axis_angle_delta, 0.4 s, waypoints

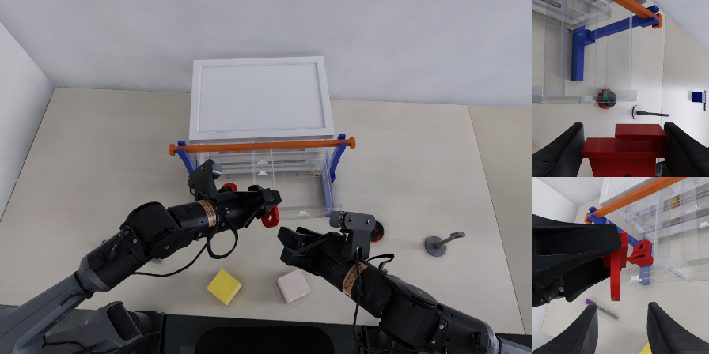R 166 -46 358, 57 63 -52, 20 -73 -66, 33. L 229 9 338, 45 -65 -62, 9 -65 75, 53. Camera 10 -6 937, 41 2 -91, 5 -100 0

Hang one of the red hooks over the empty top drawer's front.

right position: 2.8 3.9 -2.6; rotation: 0.45 -0.09 0.89 1.8; gripper: 3.2
left position: -0.2 -0.1 0.0; rotation: -0.90 0.37 -0.24 0.4; gripper: 1.3
